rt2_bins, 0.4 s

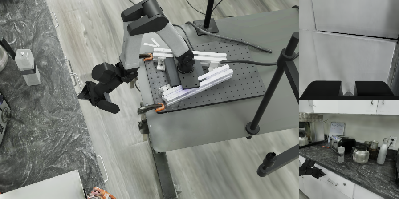R 432 26 105, 79 12 -60, 60 9 80, 0. Camera 321 874 1334, -11 -53 -84, -98 19 0

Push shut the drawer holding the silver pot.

0 137 129 130 129 127 128 255
